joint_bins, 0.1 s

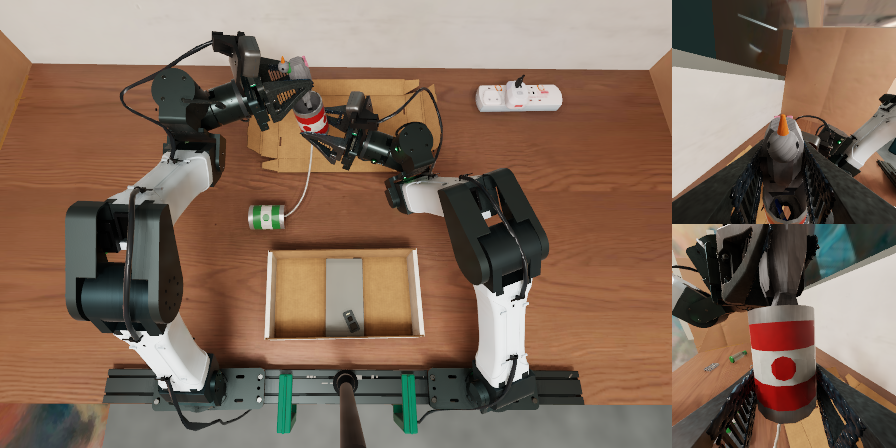R joints 21 133 71 78 -53 16, 459 64 203, 27 95 17, 96 -27 -4, 52. L joints -3 113 71 60 68 -26, 474 77 308, 33 -94 10, -94 -31 15, 37. Camera 65 30 790, 32 -1 -95, 0 -100 1

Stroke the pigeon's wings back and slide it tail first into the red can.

128 128 128 128 128 128 108 128 129 127 130 128 128 55
